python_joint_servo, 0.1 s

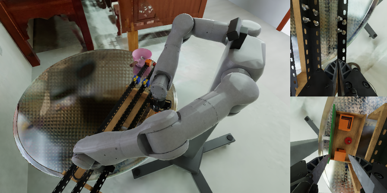R joints 1 -93 -32 -89 80 59 11, 281 99 91, -1 -2 -100, 99 14 -2, 51. L joints -11 -31 61 -55 -32 -18 -55, 389 527 103, -1 -6 -100, -100 -2 1, 2. Camera 120 640 940, 26 -56 -78, -91 -42 0
right.servo_j([0.012, -1.632, -0.556, -1.558, 1.397, 1.030, 0.190])
right.gripper.move(0.051)
left.servo_j([-0.198, -0.545, 1.061, -0.952, -0.556, -0.315, -0.959])
left.gripper.move(0.002)

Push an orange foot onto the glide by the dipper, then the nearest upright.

right.servo_j([0.032, -1.670, -0.625, -1.531, 1.639, 1.036, 0.007])
left.gripper.move(0.000)
